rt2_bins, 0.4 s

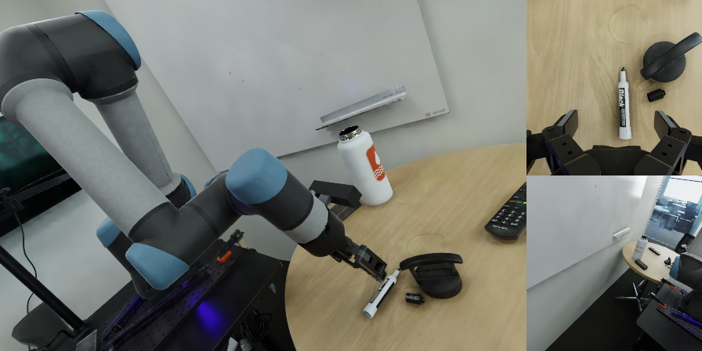R 500 218 90, 3 32 -95, 98 -20 -3, 85. Camera 771 -50 455, -79 54 -31, 61 63 -48

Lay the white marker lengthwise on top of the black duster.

0 130 121 122 129 125 131 0
